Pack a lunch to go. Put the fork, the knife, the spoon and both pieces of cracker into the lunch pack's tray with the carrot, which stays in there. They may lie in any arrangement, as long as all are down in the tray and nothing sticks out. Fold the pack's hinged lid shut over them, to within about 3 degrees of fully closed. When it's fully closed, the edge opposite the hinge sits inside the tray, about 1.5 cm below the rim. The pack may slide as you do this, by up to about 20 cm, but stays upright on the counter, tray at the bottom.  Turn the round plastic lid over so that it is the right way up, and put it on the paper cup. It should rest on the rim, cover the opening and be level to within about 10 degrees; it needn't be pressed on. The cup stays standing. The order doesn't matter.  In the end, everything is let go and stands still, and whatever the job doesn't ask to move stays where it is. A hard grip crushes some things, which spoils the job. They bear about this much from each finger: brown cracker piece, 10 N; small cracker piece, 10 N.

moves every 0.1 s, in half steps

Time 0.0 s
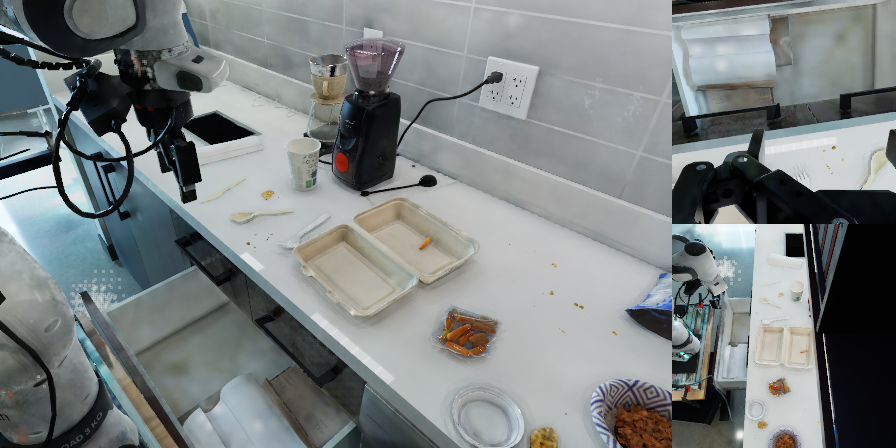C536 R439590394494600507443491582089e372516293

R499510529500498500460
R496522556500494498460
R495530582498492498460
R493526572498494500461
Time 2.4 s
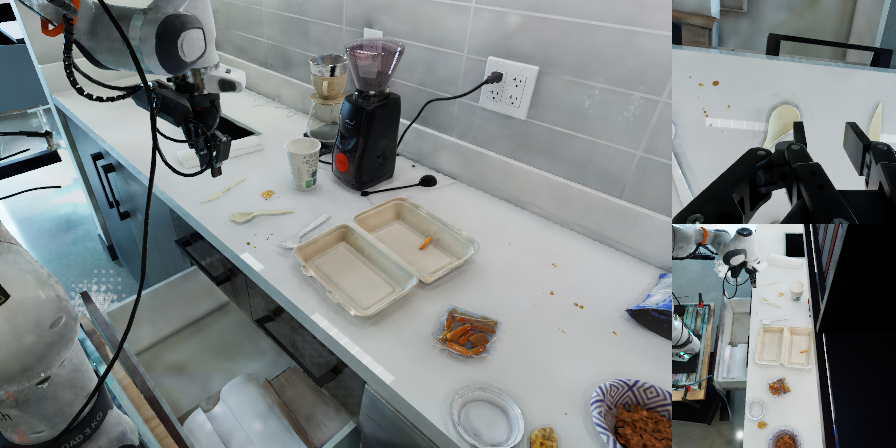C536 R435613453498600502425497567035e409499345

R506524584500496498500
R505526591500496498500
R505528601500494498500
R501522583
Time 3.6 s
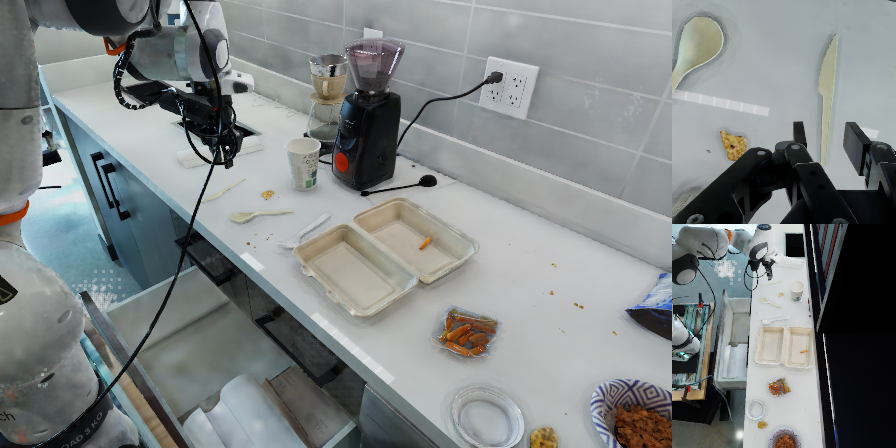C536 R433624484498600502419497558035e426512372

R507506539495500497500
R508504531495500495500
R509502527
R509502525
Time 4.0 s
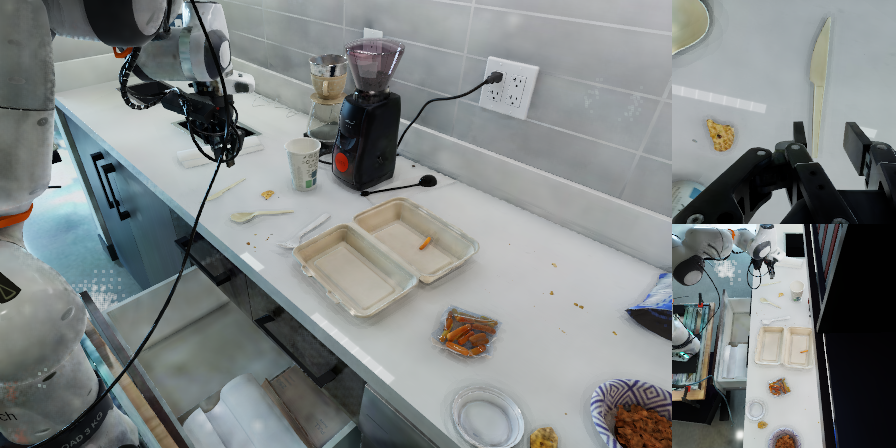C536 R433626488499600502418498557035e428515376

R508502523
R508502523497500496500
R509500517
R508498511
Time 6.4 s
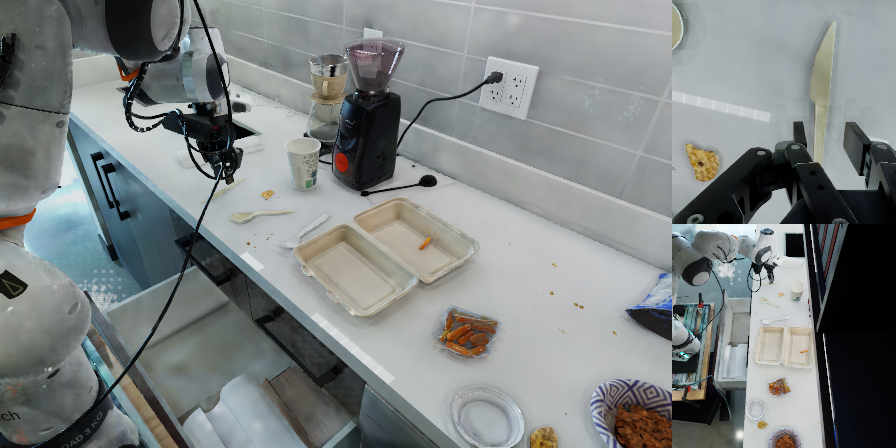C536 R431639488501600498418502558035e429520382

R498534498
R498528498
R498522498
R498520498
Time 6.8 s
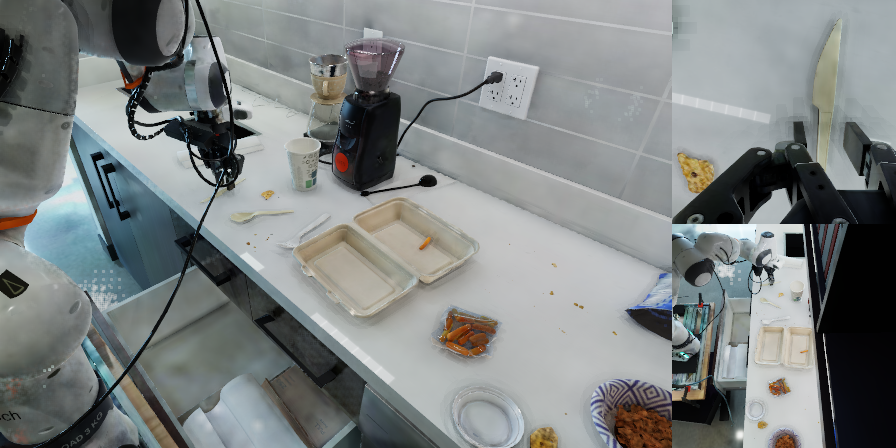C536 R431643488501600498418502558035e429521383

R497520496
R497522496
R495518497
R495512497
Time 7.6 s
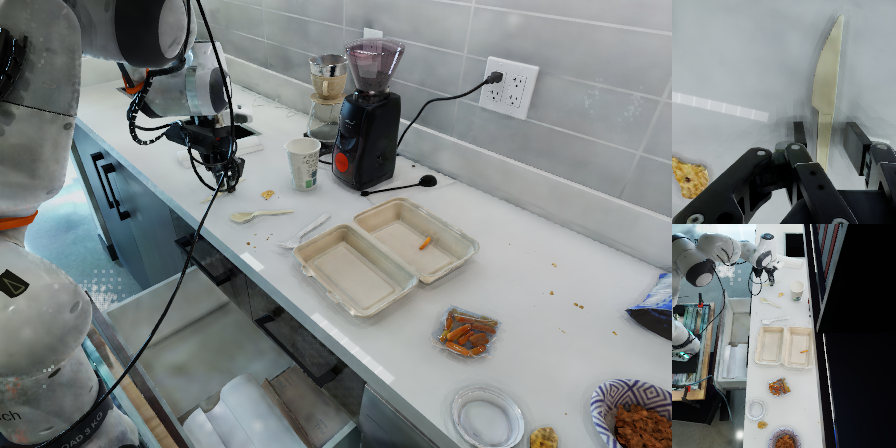C536 R431645489501600500418501558035e430522384

R499508492
R499508492
R499508492
R499508492
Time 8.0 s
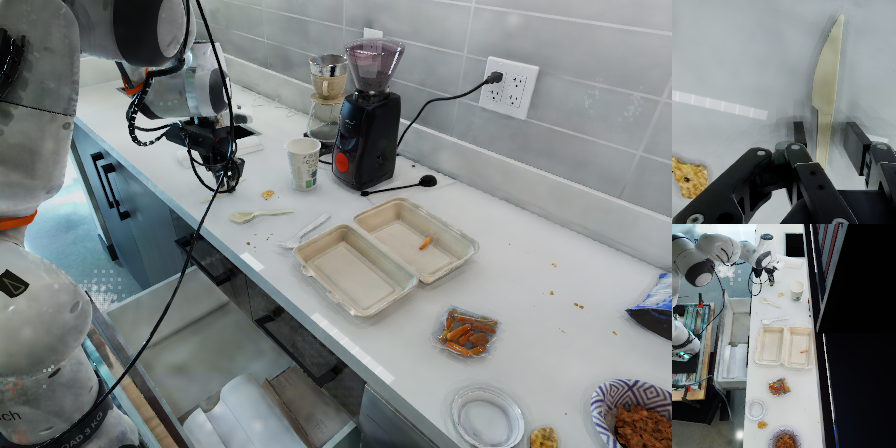C536 R431645489501600501418500558035e429522383

R499508492
R499508492
R499508492
R499506492
R499506492
R499506492498500500465
R499504492498500500465
R498504490498500500469
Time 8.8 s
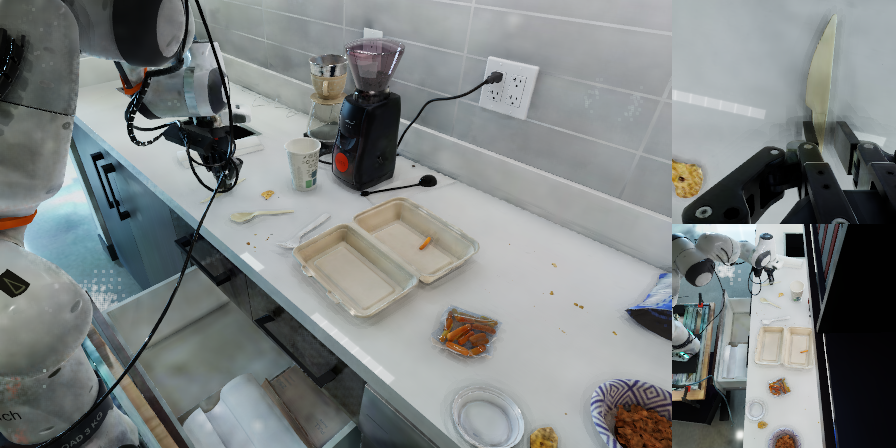C536 R430644489501600501418500557016e429522384

R504504487498500500479
R508504486496500501489
R508504486496500501491
R508504486496500501491
R508504486496500501491
R508504486
R508504486
R508504486
R508504486
R508504486
R508504486
R508504486
R508504486
R508504486
R508462486
R508420486
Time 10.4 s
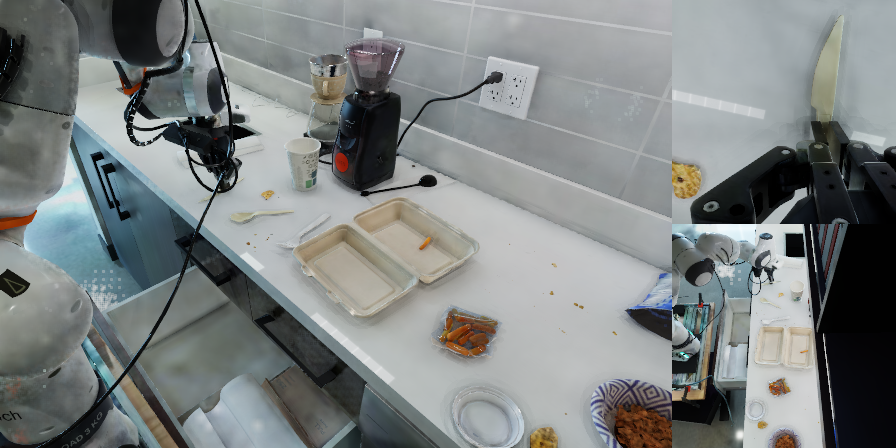C536 R430644489501600501418500558010e429521383

R525388469498494500491
R537362456498486502491
R547384438498476502491
R553418423499470504491
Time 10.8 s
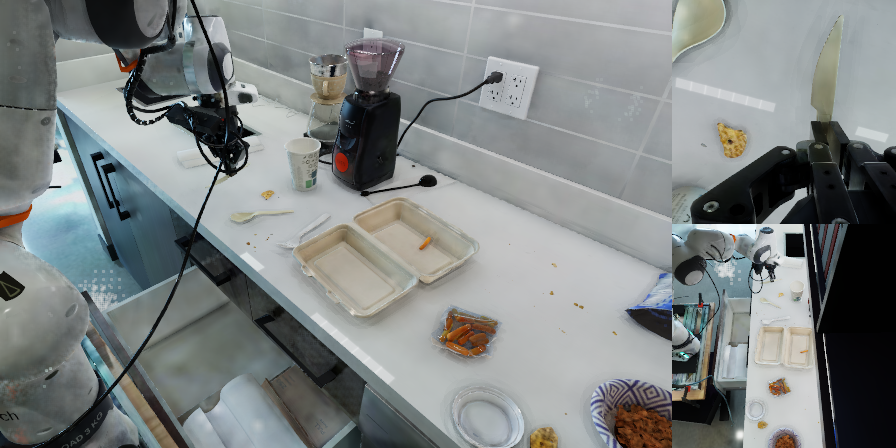C536 R438631485503600501415502553010e428515376

R551450415499468504491
R532470433499474504491
R531474439501474506491
R534472445503470506491
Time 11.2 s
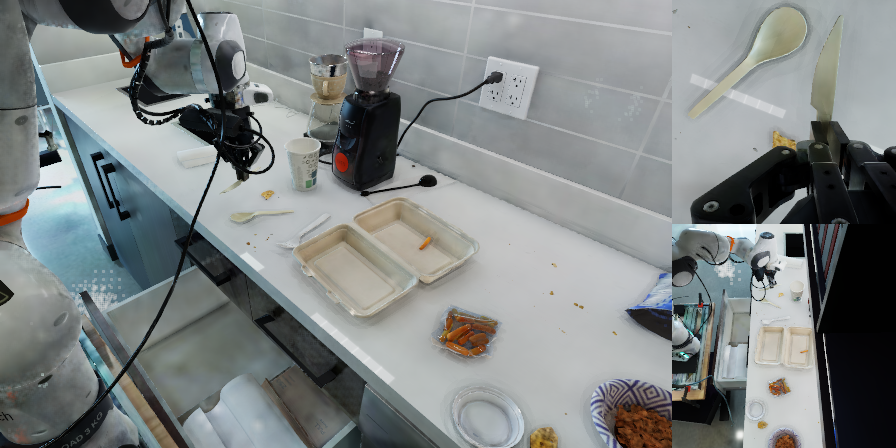C536 R446629474503600498410503543010e427510369

R544470443503468506491
R535470457505474505491
R539470458505474503491
R545470459507470503491
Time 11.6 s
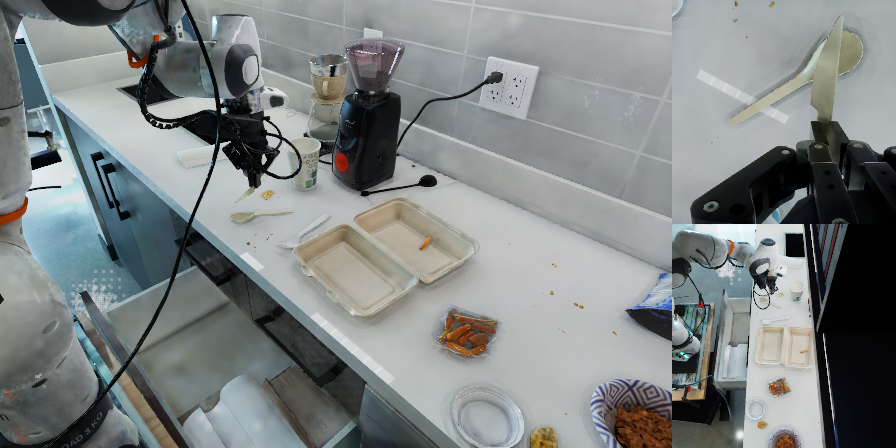C536 R455629465502600498405503532010e428508364

R555470455507468503491
R542472466507474505491
R549472466505474503491
R553472468505472503491
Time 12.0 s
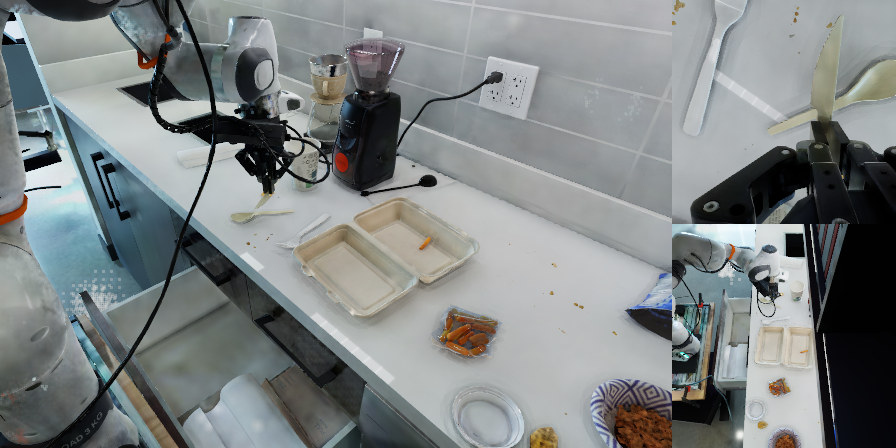C536 R464628458502600498402502520010e428506360

R564472463505468503491
R550472474507474503491
R554472476507474503491
R559472477507472503491
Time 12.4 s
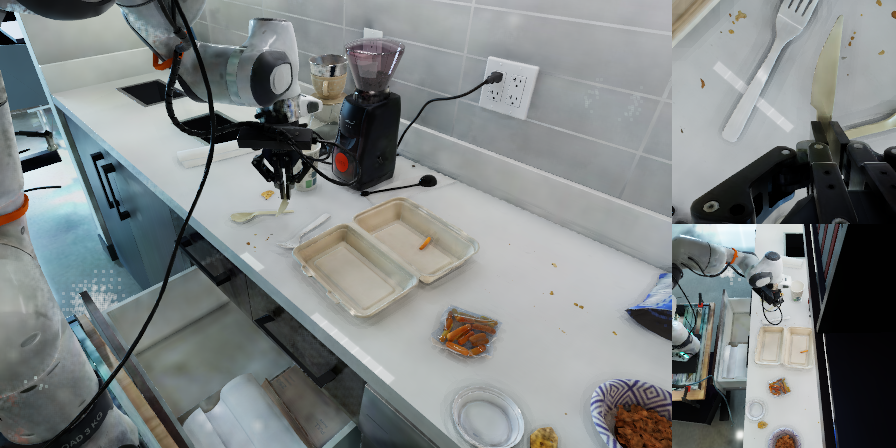C536 R474628452502600498400502509010e429506358

R568472473507470503491
R554474482507476503491
R557474481507474503491
R560474483507472503491
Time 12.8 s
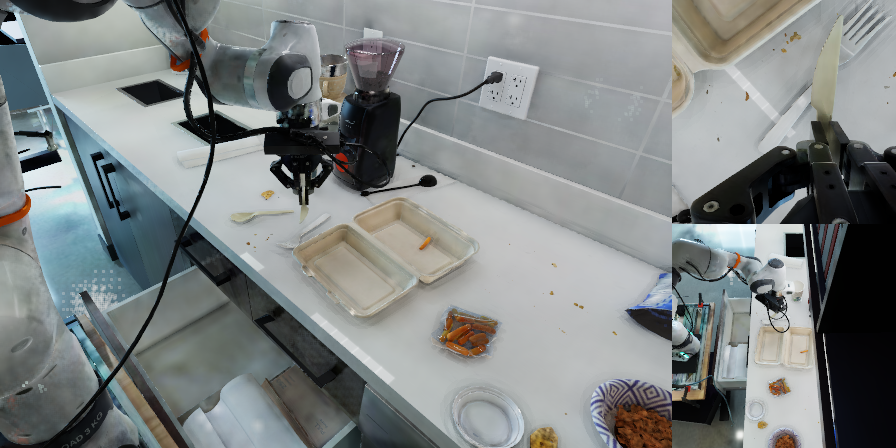C536 R484628446501600498400501498010e431506356

R572472480507470503491
R557472491507476503491
R564472492507474503491
R568472495507472503491
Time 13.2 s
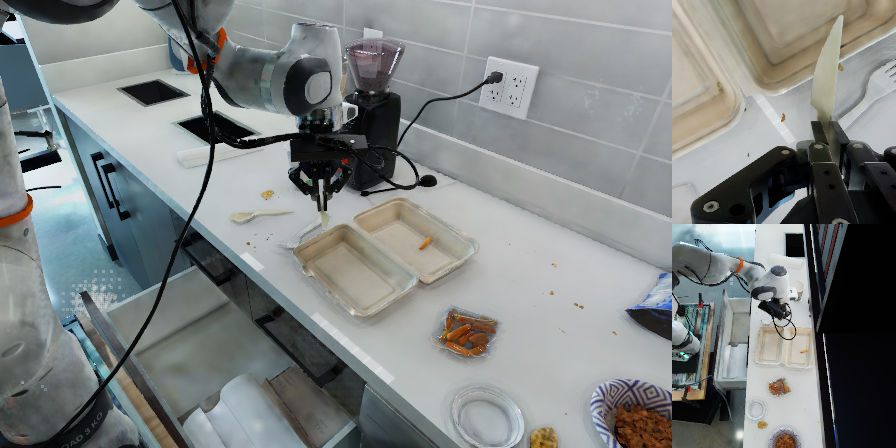C536 R493628440502600497401501486010e433506355

R580472493507468503491
R565474500507476505491
R569478499507474505491
R573482498505472505491
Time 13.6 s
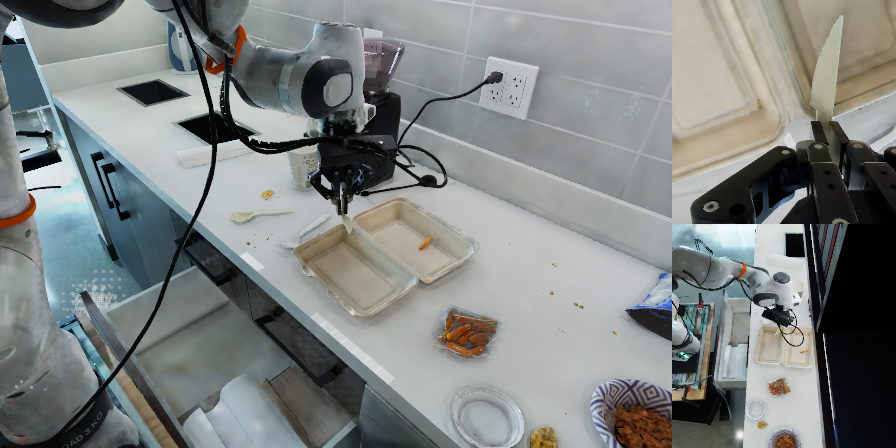C536 R503627435502600498403502475010e435506353

R582482495505468505491
R567482502505476505491
R573482498505474505491
R577480496503472506491
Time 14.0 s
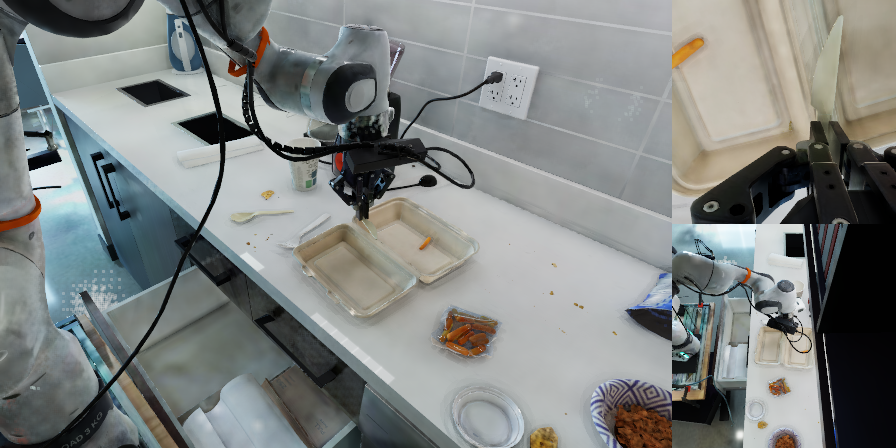C536 R513627430503600499406502465010e439507353

R582478493503470506491
R571480499503474506491
R565480502503476506491
R556482506503478506491
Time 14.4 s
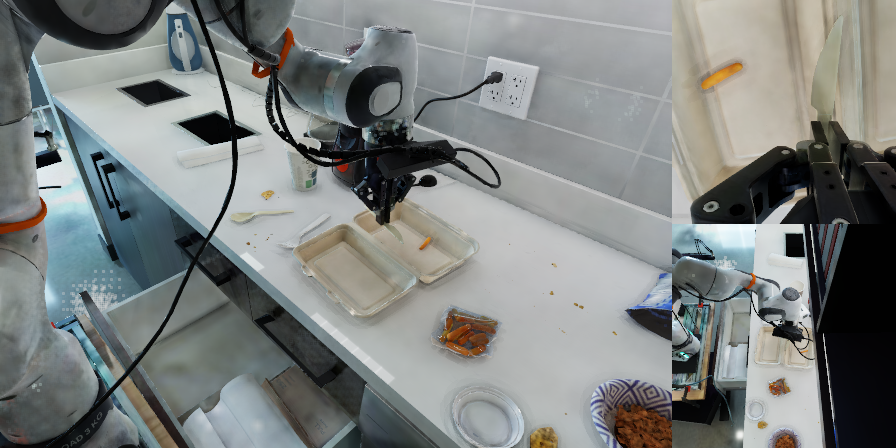C536 R523627426502600500410501456010e443509353

R552480506503480506491
R546480508503482504491
R542480508503484504491
R536480509503486504491
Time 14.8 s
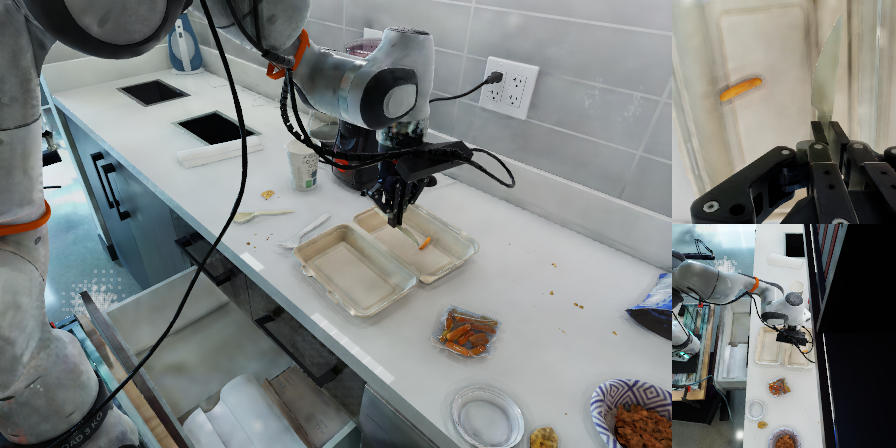C536 R528627424501600500413501450010e446511352

R533480512503486504491
R531480513503486504491
R530480511503488504491
R530480511503488504491
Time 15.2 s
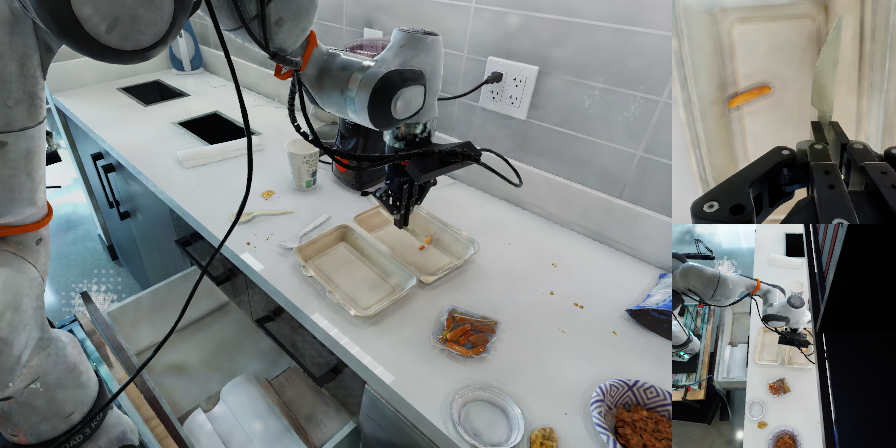C536 R531626423501600500415501448010e447511352

R525480512503490504491
R519480515503490504491
R515480517503492504491
R512480518503492504491
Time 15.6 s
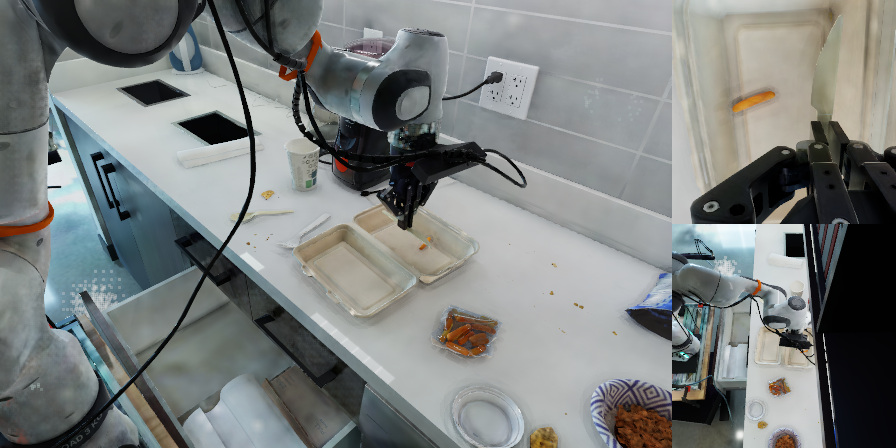C536 R533627422501600500416501446010e448512352

R512480518503494504491
R512480518503494504491
R510482519502494502491
R505488517
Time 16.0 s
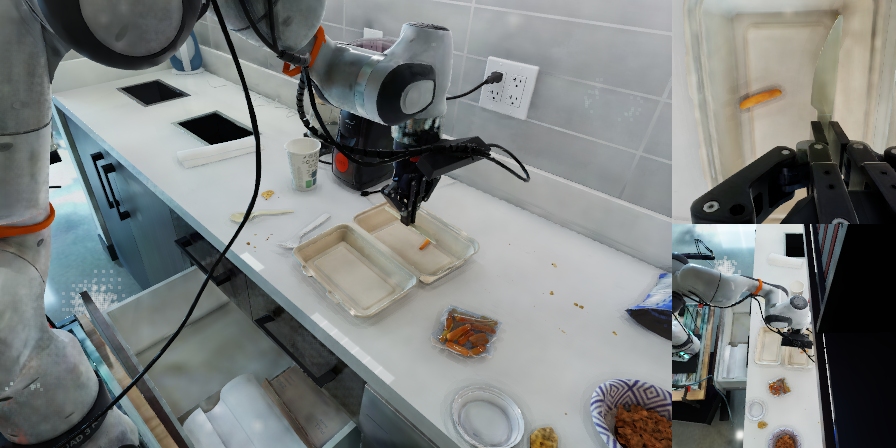C536 R534624423501600500417501444010e449512353

R500494512
R497500507
hold
hold
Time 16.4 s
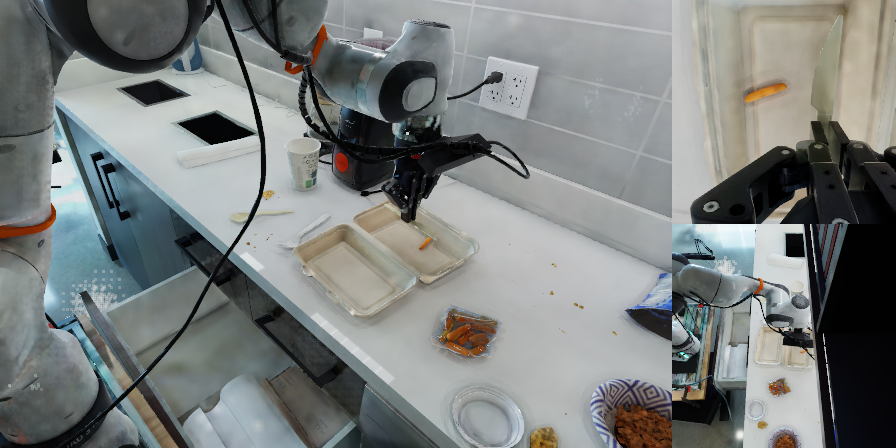C536 R534624424500600501418500443010e450513353

hold
hold
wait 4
R498528498
R498552500
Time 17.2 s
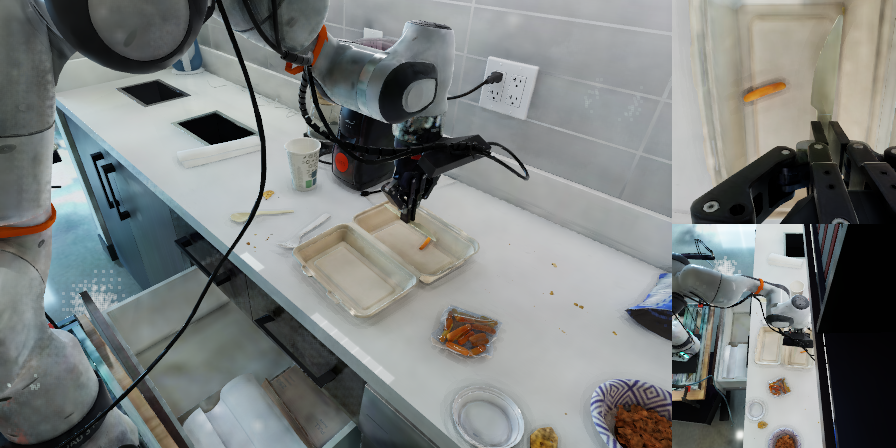C536 R534625424499600501417500444010e450513353

R498560500
R500568502
R504562501
R506554499
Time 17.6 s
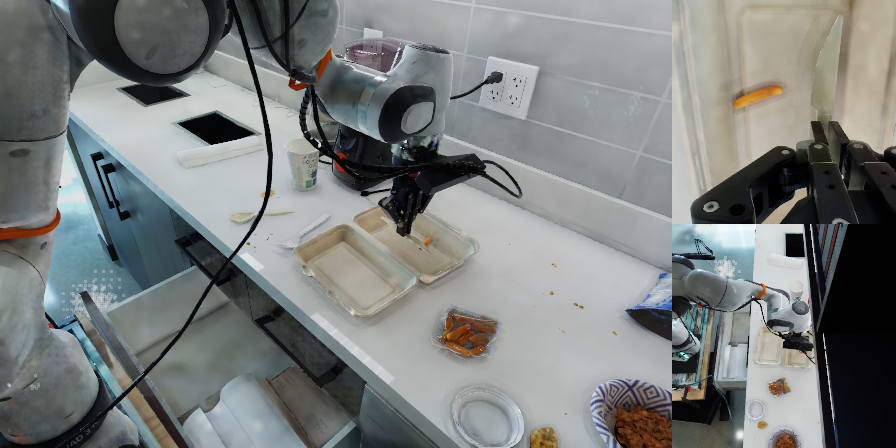C536 R533634425497600502417499444010e453516354

R507544497
R509536494499500494491
R509530494497498494491
R509526494497498493491
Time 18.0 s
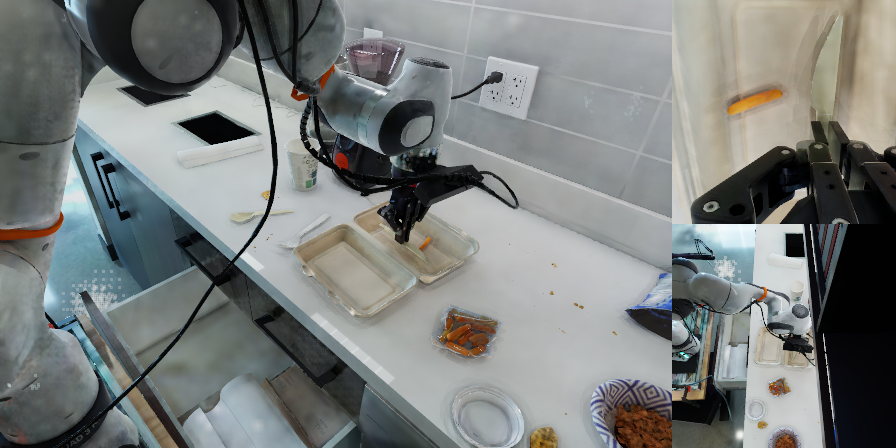C536 R532638425496600502417498444010e455517355

R511526494497498493491
R511526494499500492491
R509526494497500493491
R509522492497500493491
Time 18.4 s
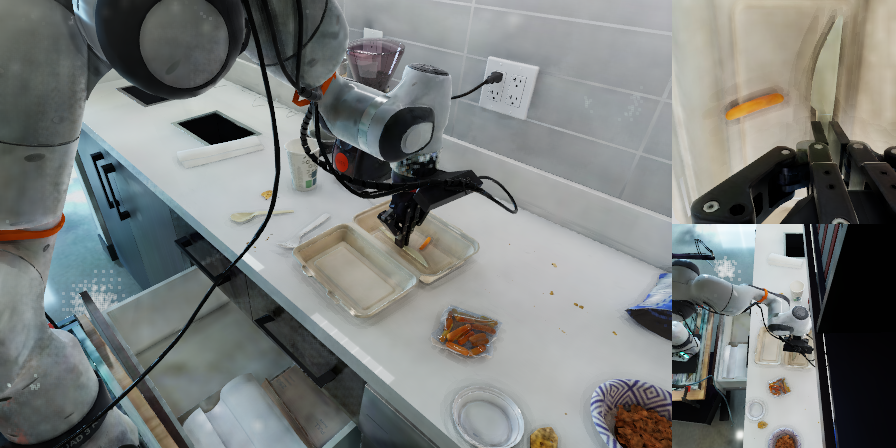C536 R533641425496600502418498443010e456518355

R509516492497500493491
R509512494497500493491
R509508494497500493491
R509508494497500493491
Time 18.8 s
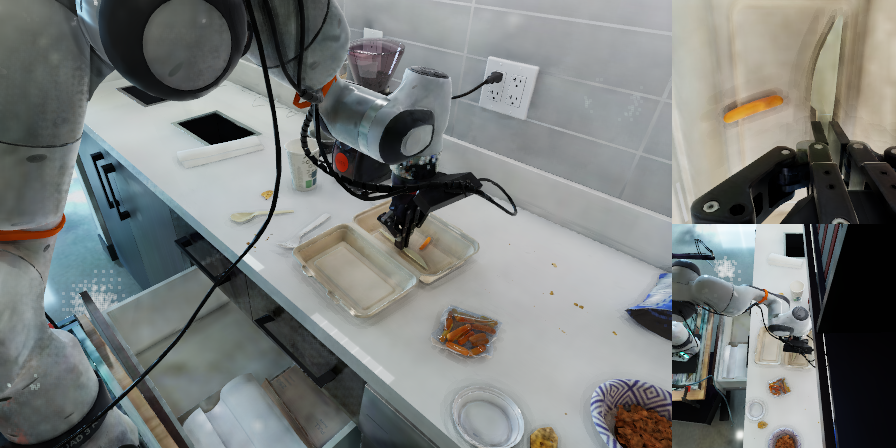C536 R533642425496600502418498443010e456519355

R509508494497500493491
R507508495497500493491
R502506498
hold
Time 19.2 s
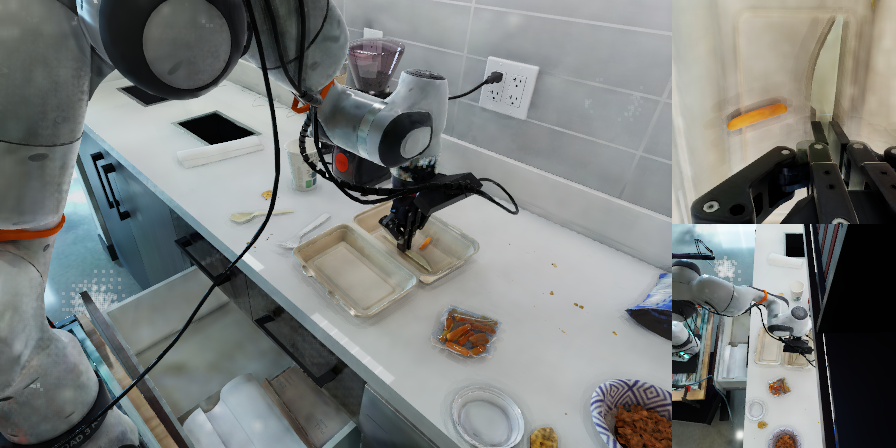C536 R534643425499600501418500443010e456519356

hold
hold
R502496498
R502496498
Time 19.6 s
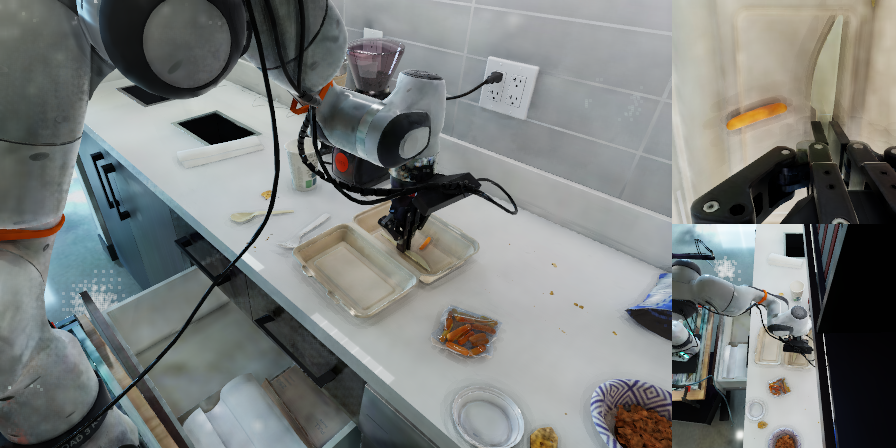C536 R534643425500600500418500443010e456519356

hold
hold
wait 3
R500496500502500500514
R500496500500500500513
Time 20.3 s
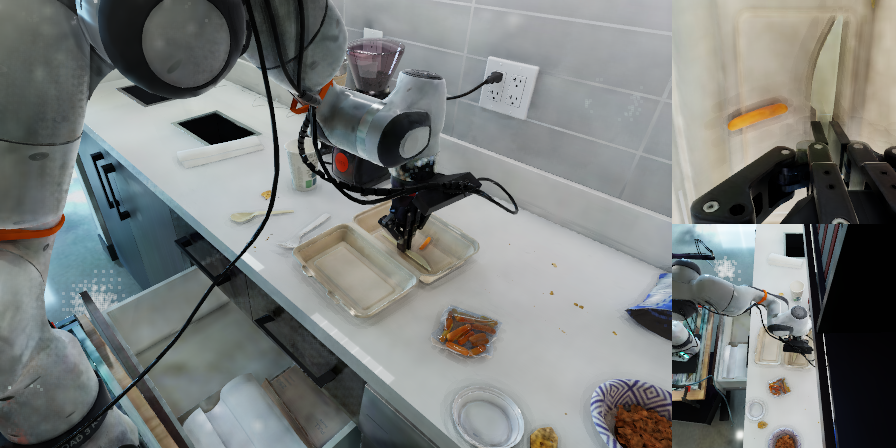C536 R534643425500600500418500443015e456519356

R498498498500500500513
hold
R498460498
R498422498
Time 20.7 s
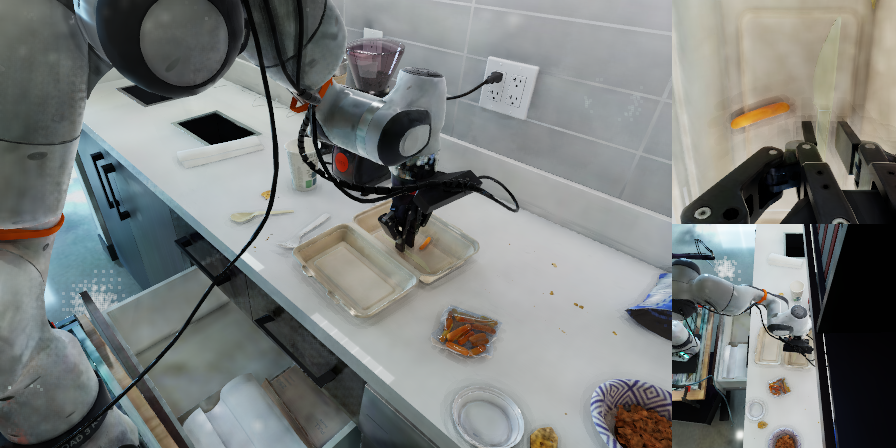C536 R534641425501600501418501443023e455518356

R472400515500510502500
R447392532501518504500
R422426551501526506525
R410462560501530506525
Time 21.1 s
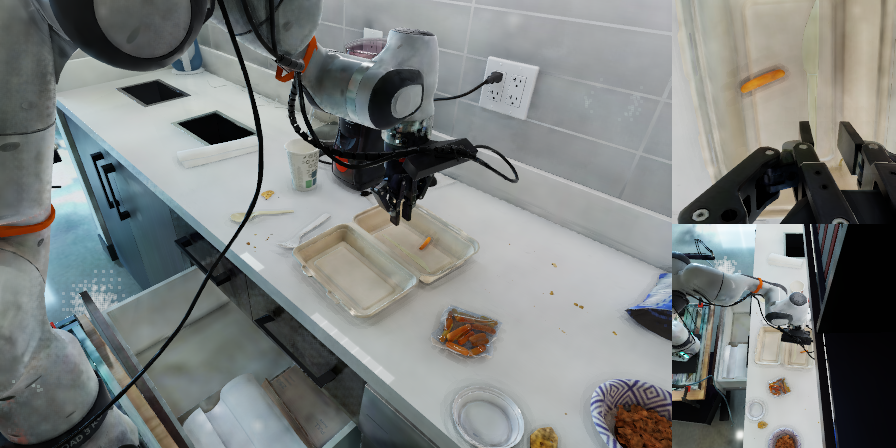C536 R530627429503600501413503450031e448513355

R403494559501532506522
R403510557500534508512
R407512556501534506500
R413508557501534506500
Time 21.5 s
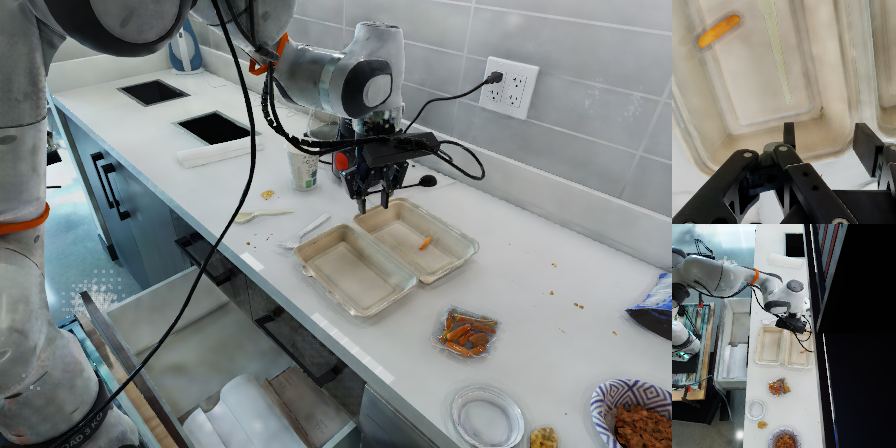C536 R517627438502600500406502465048e444511357

R413506559503534504500
R413504559503536504500
R413506559503534504500
R416506561503534504500
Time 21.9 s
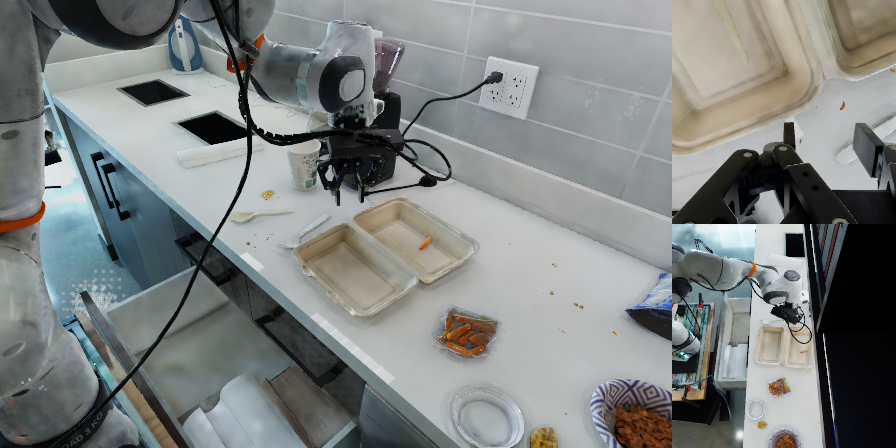C536 R505628447501600499402501481048e441511360

R416506561505534503500
R418506560505534503500
R416508563503534504500
R416508563503536504500
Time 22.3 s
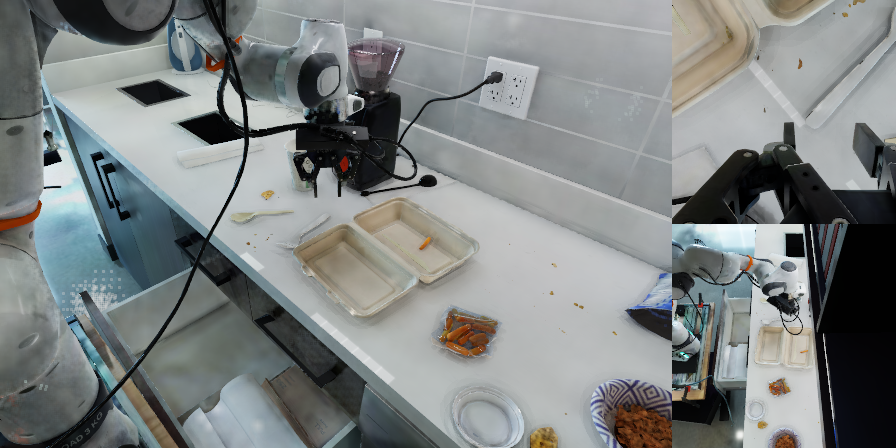C536 R494629456502600500400502498048e438511363

R416508563503534504500
R417510565502534502500
R419512566502534502500
R421514568503534504500
